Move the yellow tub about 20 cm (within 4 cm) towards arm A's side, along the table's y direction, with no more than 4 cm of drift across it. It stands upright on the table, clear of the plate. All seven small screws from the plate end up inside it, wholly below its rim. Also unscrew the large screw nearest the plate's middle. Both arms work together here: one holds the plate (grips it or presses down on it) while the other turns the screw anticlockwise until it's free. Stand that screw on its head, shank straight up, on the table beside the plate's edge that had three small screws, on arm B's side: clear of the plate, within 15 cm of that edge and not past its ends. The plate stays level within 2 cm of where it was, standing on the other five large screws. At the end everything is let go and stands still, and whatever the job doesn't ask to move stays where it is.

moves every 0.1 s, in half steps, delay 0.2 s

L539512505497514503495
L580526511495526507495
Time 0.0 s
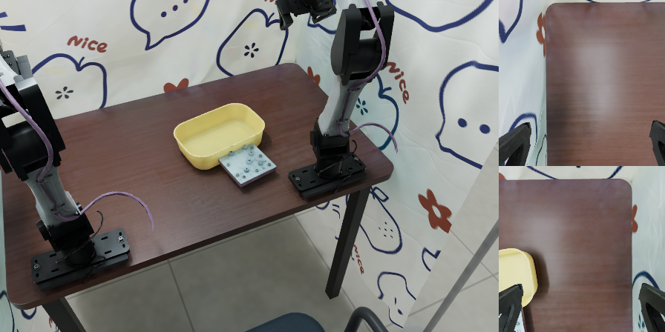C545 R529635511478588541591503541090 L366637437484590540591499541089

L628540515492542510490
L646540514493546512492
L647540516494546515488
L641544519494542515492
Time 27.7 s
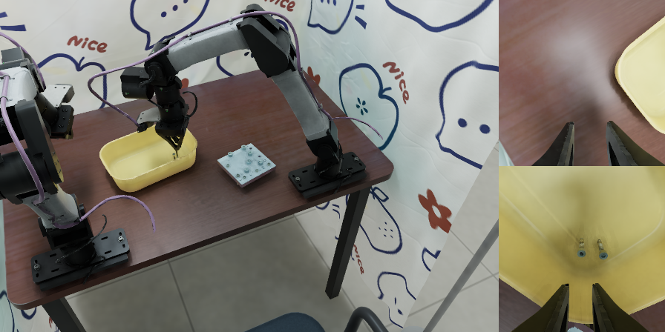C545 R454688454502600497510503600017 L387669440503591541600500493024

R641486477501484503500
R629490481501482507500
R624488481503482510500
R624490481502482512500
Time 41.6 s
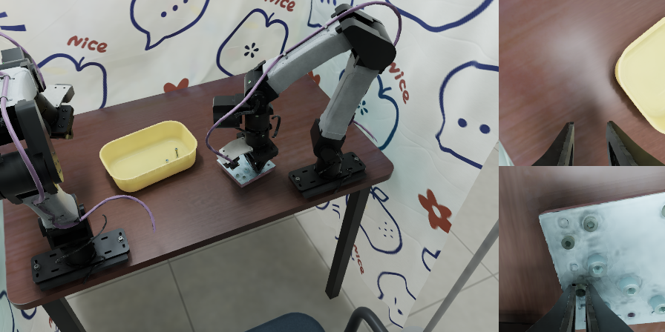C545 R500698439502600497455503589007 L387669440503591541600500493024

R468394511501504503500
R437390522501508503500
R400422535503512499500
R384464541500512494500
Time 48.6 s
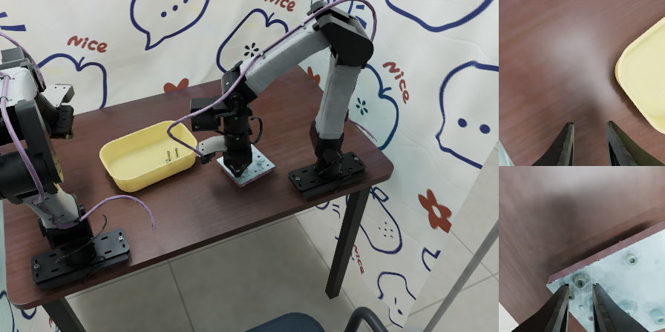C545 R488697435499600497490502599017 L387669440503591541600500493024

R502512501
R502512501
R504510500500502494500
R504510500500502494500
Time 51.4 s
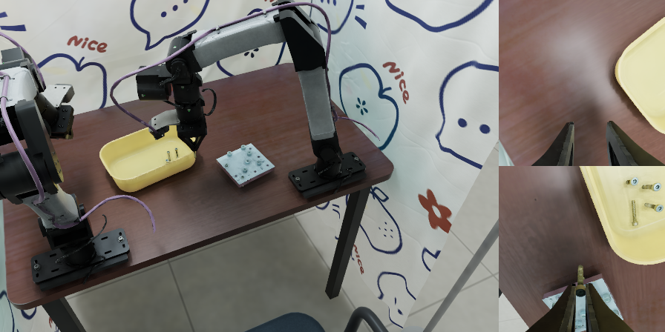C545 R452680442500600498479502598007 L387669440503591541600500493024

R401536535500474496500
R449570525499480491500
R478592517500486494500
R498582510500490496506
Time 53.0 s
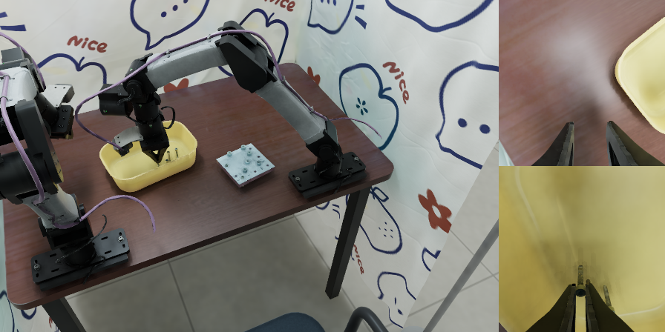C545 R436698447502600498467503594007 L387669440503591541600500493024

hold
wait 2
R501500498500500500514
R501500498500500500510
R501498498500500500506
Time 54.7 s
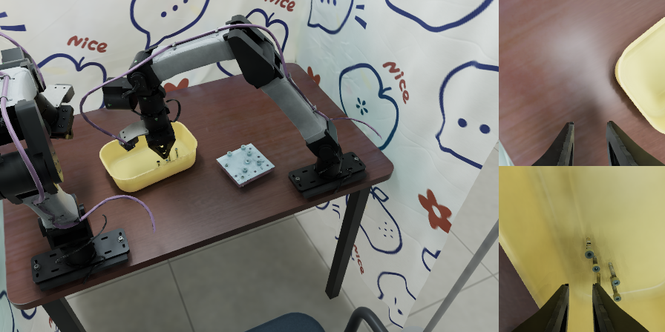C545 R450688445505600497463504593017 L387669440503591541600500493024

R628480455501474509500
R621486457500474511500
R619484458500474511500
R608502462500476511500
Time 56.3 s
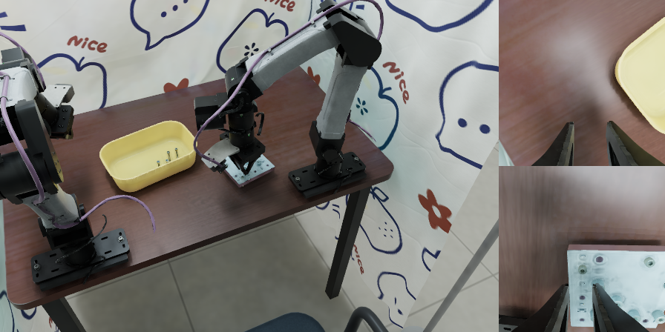C545 R491693432503600498442503582017 L387669440503591541600500493024

hold
R498508499
R497516501499502502500
R497522501
R502526501501504498500
R502524501
R502524501
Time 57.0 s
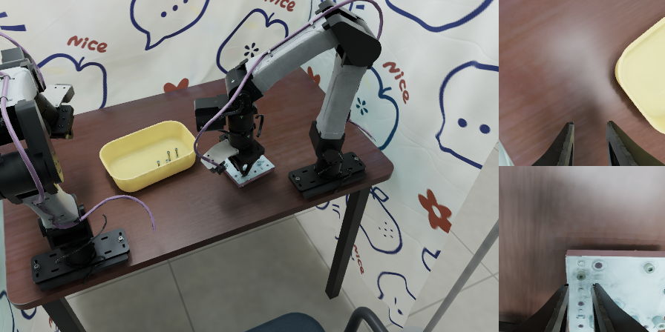C545 R491695432502600498442503582017 L387669440503591541600500493024

R502522501
R502520501
R502514501
R502510501
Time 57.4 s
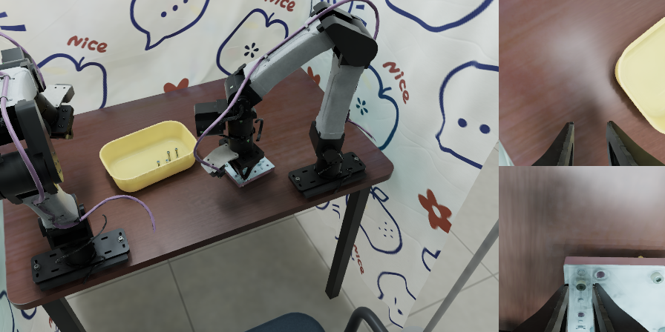C545 R491698432502600498442503582017 L387669440503591541600500493024

R504508502
R506506502
R507506503
R507506503
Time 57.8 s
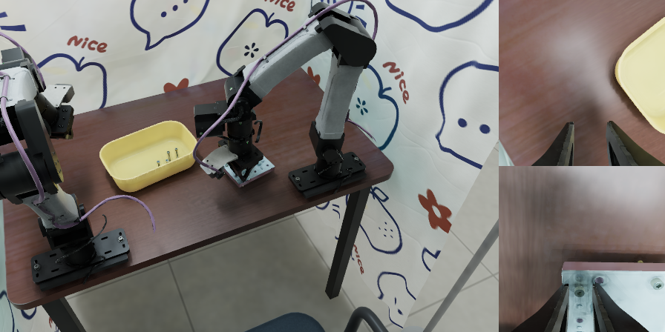C545 R490698432501600498442502582017 L387669440503591541600500493024

R507506503
R504504502
hold
hold
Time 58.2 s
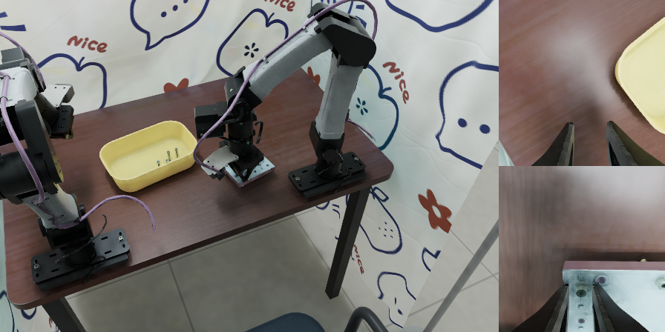C545 R491699432503600498443503582017 L387669440503591541600500493024

hold
R499500502500500500489
R499500502500500500489
hold
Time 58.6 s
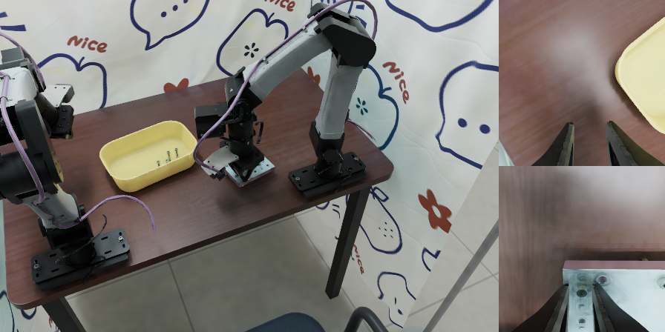C545 R491699432502600498444503582009 L387669440503591541600500493024

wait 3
R502484501500500500506
R500466500
R500438500
R500410500
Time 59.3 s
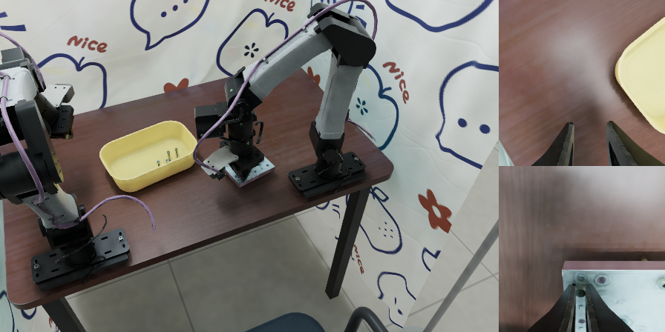C545 R491699432503600498444503582007 L387669440503591541600500493024

R474388515501502503500
R454378533499506502500
R420410558500510500500
R407454574500510494500
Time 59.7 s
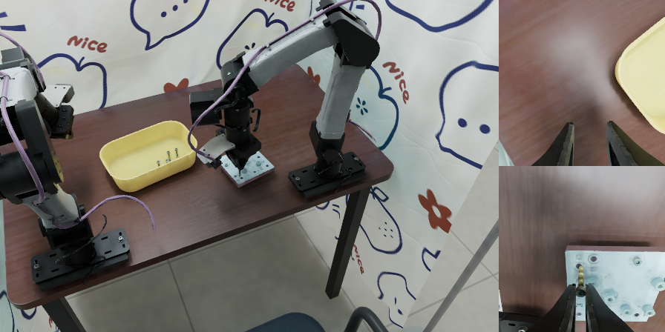C545 R483682435498600498447501585007 L387669440503591541600500493024

R401490579500510489500
R392498579501508492500
R383490580501508498500
R379486580500508500500
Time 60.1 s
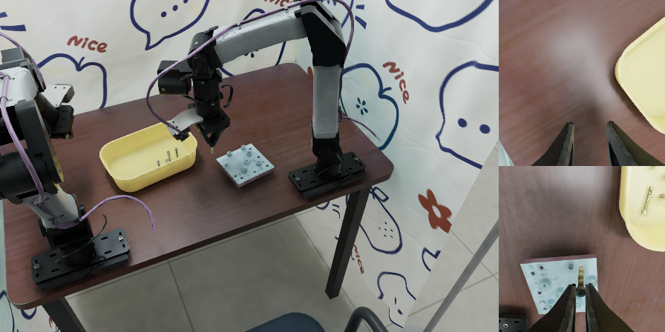C545 R467681446503600498454503589007 L387669440503591541600500493024

R390506574500510500500
R403526569499510497500
R446562543500504496500
R472586525
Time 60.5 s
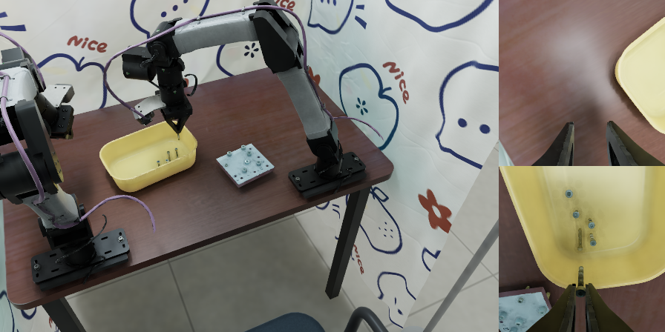C545 R444684460500600498462502593007 L387669440503591541600500493024

R494582509
R491570507
R486542507502496505500
R484518507501498507500
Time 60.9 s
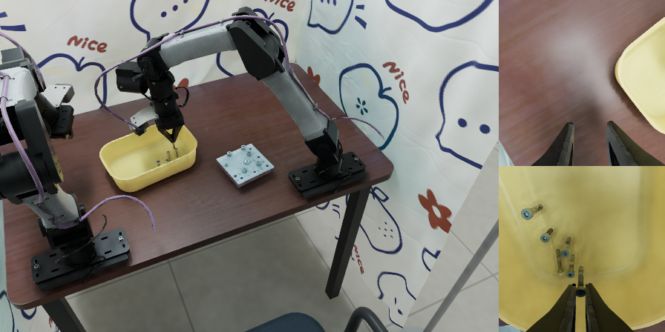C545 R444696462505600497463505593007 L387669440503591541600500493024

R486504507502498505500
R493502506
R498502506
R498502504
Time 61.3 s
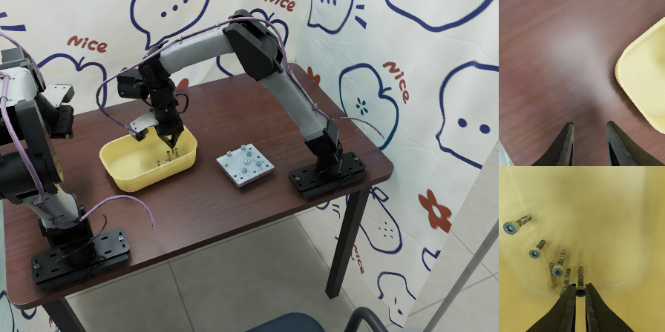C545 R443698462502600497463503593007 L387669440503591541600500493024

R498502504
hold
hold
hold
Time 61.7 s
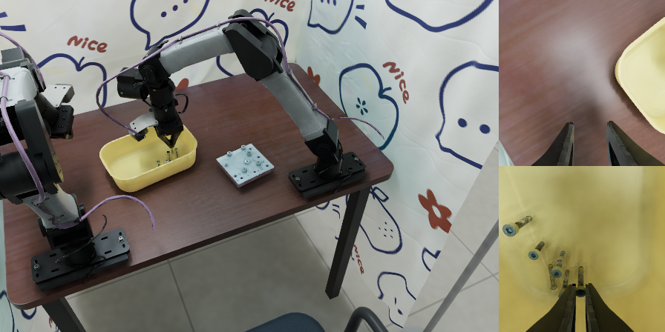C545 R442698462502600498462503592007 L387669440503591541600500493024

hold
hold
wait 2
R500498500500500500514
R500498500500500500510
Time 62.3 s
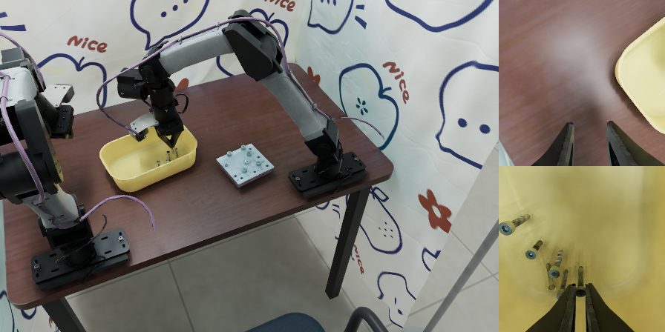C545 R443698462502600498462503592009 L387669440503591541600500493024

R500498500500500500506
hold
hold
hold
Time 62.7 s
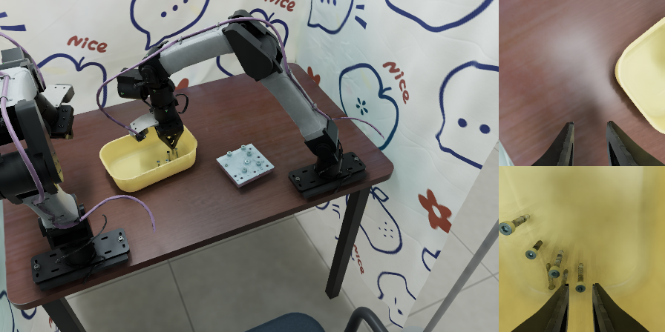C545 R443698462502600498462503592017 L387669440503591541600500493024

hold
R503472499
R503444497
R538426481499510502500
R573420463500522500500
R616436443498532499500
R628446435499540502500
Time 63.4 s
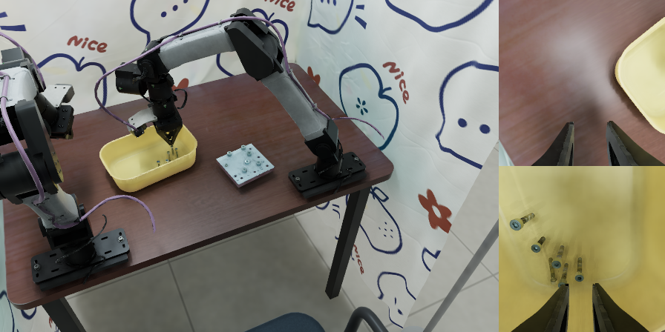C545 R449692461504600498466503594017 L387669440503591541600500493024

R627466426500544504500
R616480426501546507500
R601502433501546509500
R591516440503546510500
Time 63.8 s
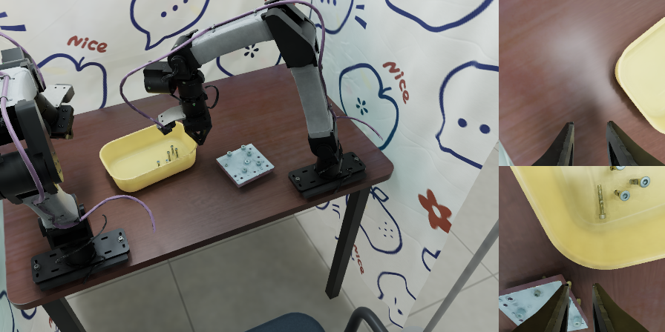C545 R469687452506600497481504598017 L387669440503591541600500493024

R555530460500536511500
R522536477500526511500
R493522491499516513500
R486510492499510513500
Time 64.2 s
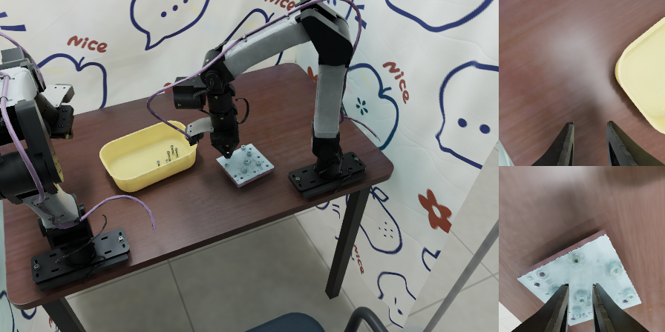C545 R483692445506600498497503600017 L387669440503591541600500493024

R488500493501506509500
R497500492500506506500
R501500492
R501500492
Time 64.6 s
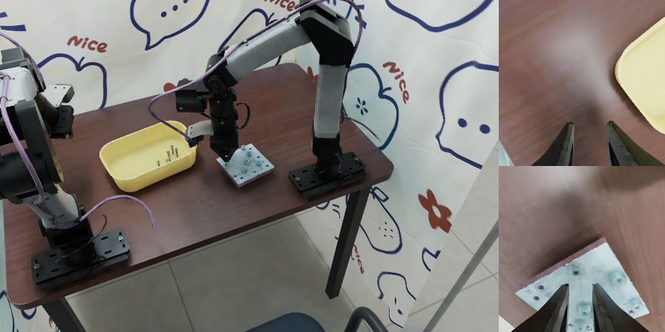C545 R481693445503600498500502600017 L387669440503591541600500493024

R500498494
R500494496
R499494497
R499496497
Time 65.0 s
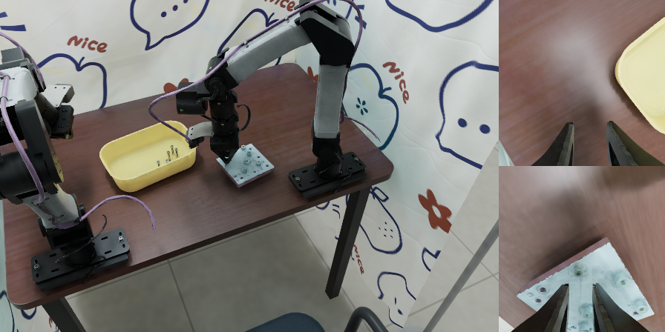C545 R481694444502600498501502600017 L387669440503591541600500493024

hold
hold
hold
R503510499
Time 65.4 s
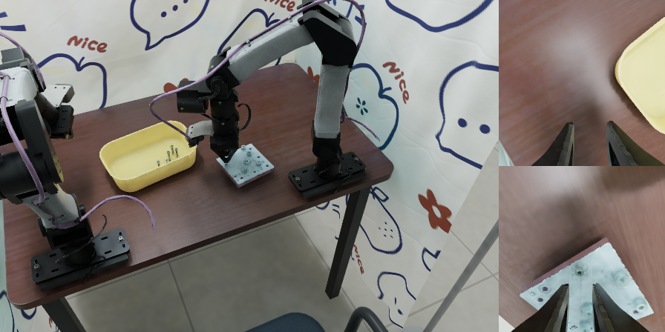C545 R481693444501600498502502600017 L387669440503591541600500493024

R503518499
R503522499500502500500
R498520499
R496520500
R496522500
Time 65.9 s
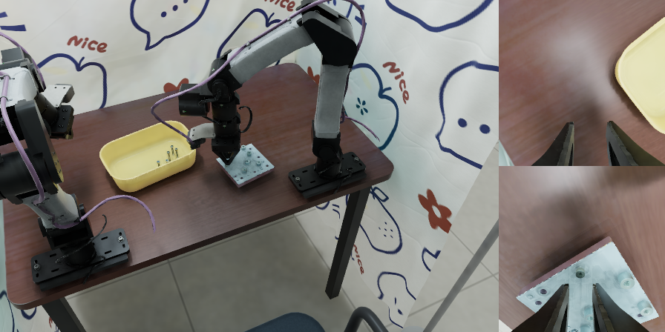C545 R482695444501600498502502600017 L387669440503591541600500493024

R496524500
R497522501
R497518501
R500514500
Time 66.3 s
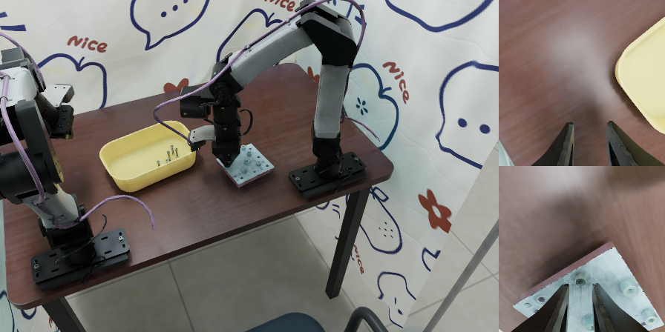C545 R481697444499600498502502600017 L387669440503591541600500493024

R500512500
R502512501
R502510501
R502506501
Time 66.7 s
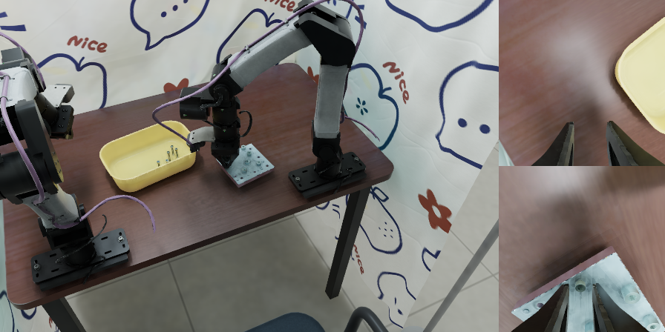C545 R481699444500600498502502600017 L387669440503591541600500493024

hold
hold
hold
R502500501500500500489
R502500501500500500489
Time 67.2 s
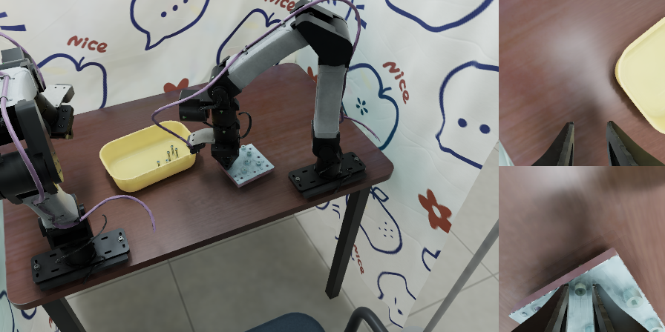C545 R481699444500600498502502600014 L387669440503591541600500493024

hold
hold
hold
hold
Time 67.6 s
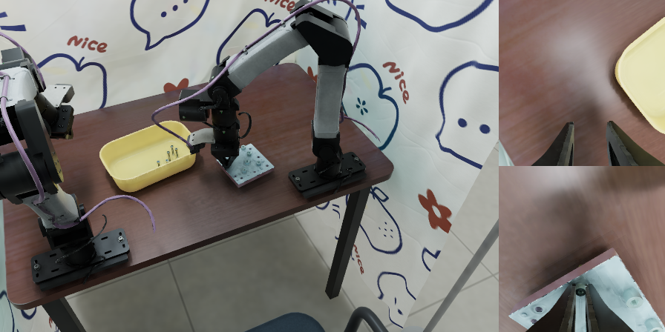C545 R481699444500600498502502600007 L387669440503591541600500493024

R502484501501500498506
R502466501
R502436501
R500408500
R471384508500518500500
R444374516499536502500
R401406527499564502500
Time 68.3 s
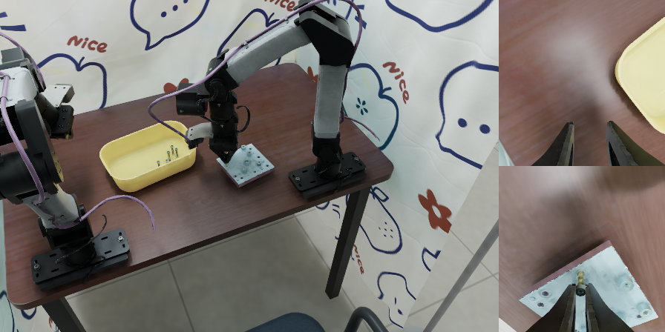C545 R480690444502600498504502600007 L387669440503591541600500493024

R385454533498586495500
R377492536496600488500
R371498536497606490500
R374508535500606496500
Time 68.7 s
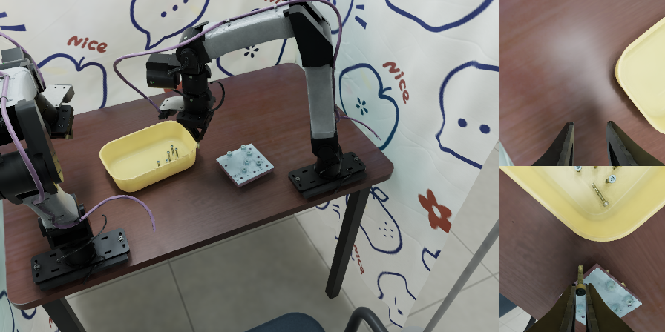C545 R456680449499600498542503591007 L387669440503591541600500493024

R384518535501606498500
R431556526500576496500
R466586519500548494500
R494584510500526496500
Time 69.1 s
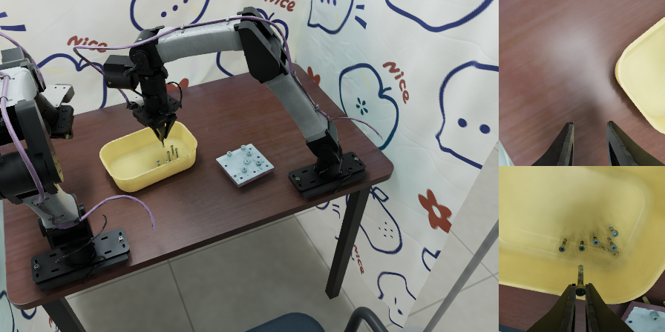C545 R438687454499600498576502565007 L387669440503591541600500493024

R490572509502514501500
R485542511502508505500
R481518510501506507500
R485504511501504507500
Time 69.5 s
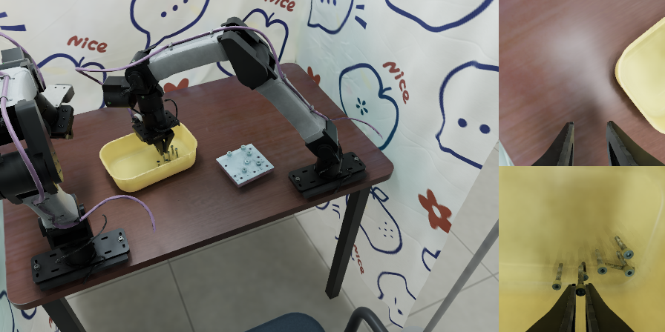C545 R439698454502600497581500559007 L387669440503591541600500493024

R489502511
R494502510
R496500509
R496500509
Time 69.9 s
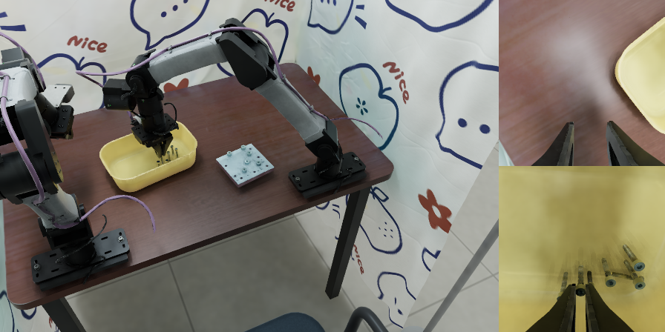C545 R438698454500600497581502559007 L387669440503591541600500493024

R498500506
hold
hold
hold
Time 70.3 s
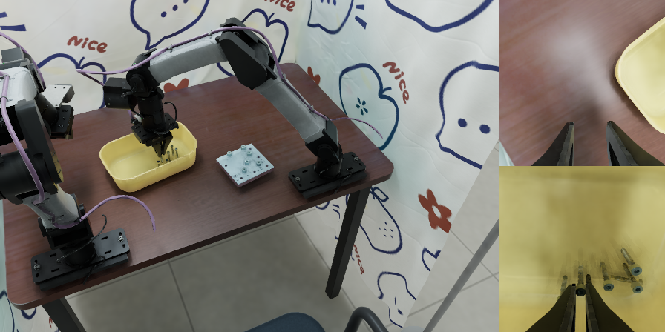C545 R438698455499600497582502558007 L387669440503591541600500493024

R497498501503500499514
R499500502501500498510
R497498501501500498506
hold
R502496501
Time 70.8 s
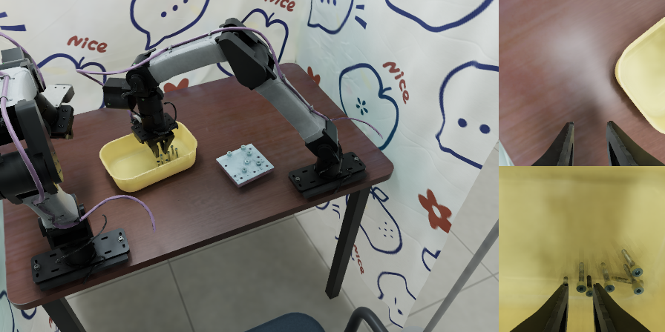C545 R437699455499600497582502558017 L387669440503591541600500493024

R504498500
R504500500
R504466500 L536504495508518512500
R507434499 L575508492519536523500
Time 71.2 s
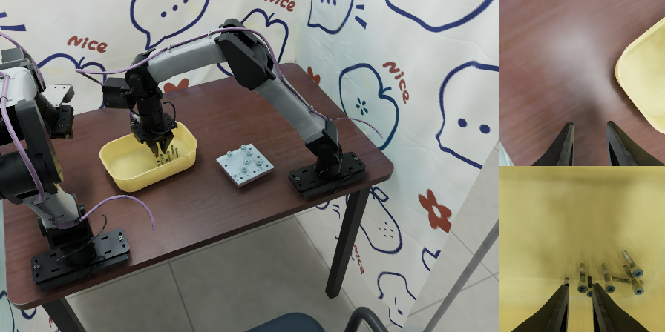C545 R438698455500600498582502558017 L388669440503591542600500493024

R543412494501520503500 L618512485531556536495
R587406488500540500500 L635510486538566544495
R636426480500562500500 L635510492545568549493
R649440479500574504500 L630510499547564549495
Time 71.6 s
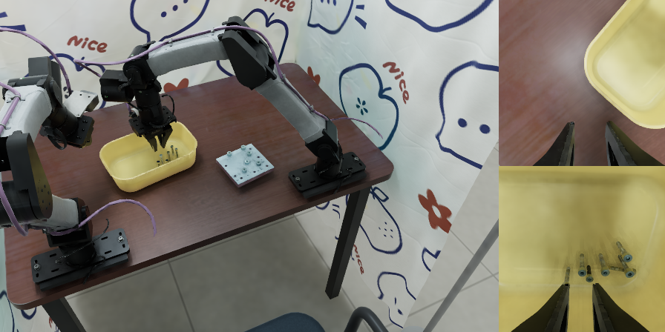C545 R442691454501600498585500552017 L407672436506586551592515464020

R652464477501582507500 L625506506551560551494
R638482479503586510500 L625502510554556548500
R630488477504590512500 L627498513557554545495
R500500500500500500500 L500500500500500500500
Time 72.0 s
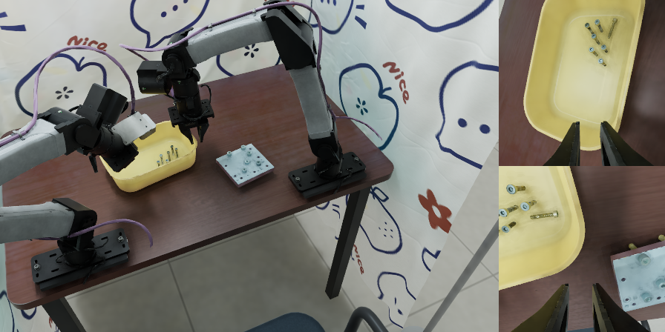C545 R470684451504600498598496518017 L427677432511581558566537435013

R500500500500500500500 L500500500500500500500
R478508502499490502500 L461476501498480484500
R526508493 L506482496
R517488496 L515494495
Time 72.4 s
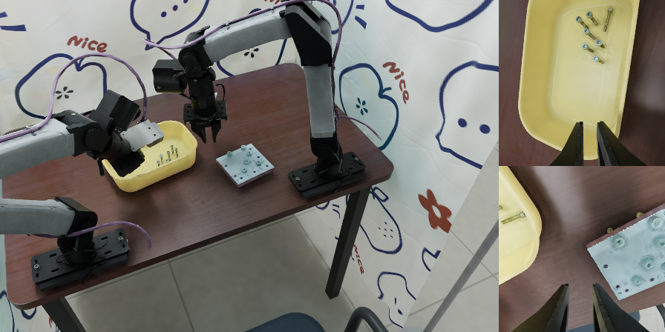C545 R474686450506600498600494507017 L428678432509579561562543435010

R507486499500498506500 L511492500
R507490499 L508490501
R505492498 L506490502
R503496497 L506492502
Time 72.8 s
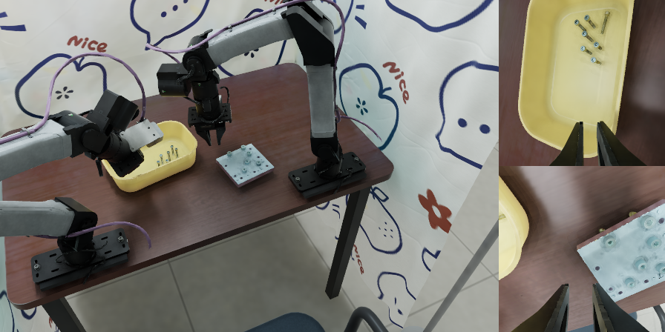C545 R476684450504600498600496507017 L430678432511580559561542433010

L502496501
hold
hold
hold
